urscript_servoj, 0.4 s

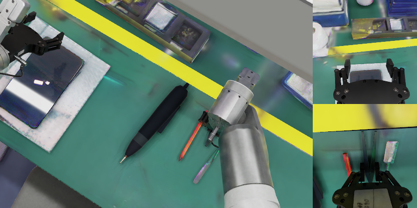R joints 58 29 -81 -60 134 50 -59, 469 -205 12, 0 -1 -100, -8 -100 1, 17. L joints 7 21 4 -124 -29 61 9, 459 217 204, 79 -13 -60, -16 -99 1, 70. Camera 224 -173 1207, 19 10 -98, 46 -89 0
servoj([1.0057, 0.5061, -1.4077, -1.0432, 2.3352, 0.8655, -1.0362]) # right
rq_move(191) # right
servoj([0.1220, 0.3604, 0.0644, -2.1728, -0.5047, 1.0616, 0.1594]) # left
rq_move(0) # left

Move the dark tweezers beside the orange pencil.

servoj([1.0080, 0.5107, -1.4043, -1.0506, 2.3392, 0.8699, -1.0335]) # right
rq_move(152) # right
